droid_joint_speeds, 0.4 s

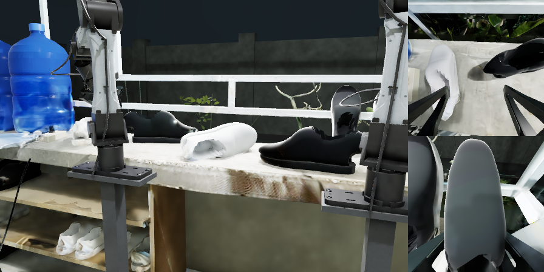R joints -18 99 43 31 -18 -12, 455 -392 113, 91 3 -41, 6 -100 6, 55. L joints 49 92 66 -32 26 37, 317 548 149, 65 8 -76, 8 -100 -4, 98. Camera -623 -182 241, 92 35 -18, 35 -94 0

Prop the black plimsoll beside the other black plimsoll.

[0.05, 0.39, 0.15, 0.51, 0.01, 0.08, 0.86, 0.08, 0.79, 1.07, -0.72, -0.39, -0.29, 0.00]
